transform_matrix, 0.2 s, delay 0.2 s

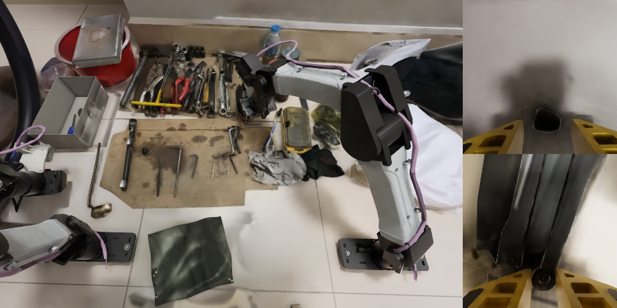R 432 -54 17, 29 9 -95, 32 -95 1, 17. L 169 533 33, 38 24 -89, 16 -97 -19, 35. Camera -32 2 617, 46 2 -89, 3 -100 -1
right matrix: 0.900 0.323 0.294 0.432 0.310 -0.946 0.092 -0.054 0.308 0.008 -0.951 0.017; gripper: 0.017
left matrix: 0.910 0.161 0.383 0.169 0.070 -0.968 0.241 0.533 0.409 -0.192 -0.892 0.033; gripper: 0.035

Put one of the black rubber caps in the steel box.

right matrix: 0.900 0.323 0.293 0.432 0.310 -0.946 0.093 -0.054 0.307 0.007 -0.952 0.017; gripper: 0.000
left matrix: 0.911 0.149 0.384 0.169 0.056 -0.969 0.242 0.534 0.408 -0.199 -0.891 0.019; gripper: 0.034
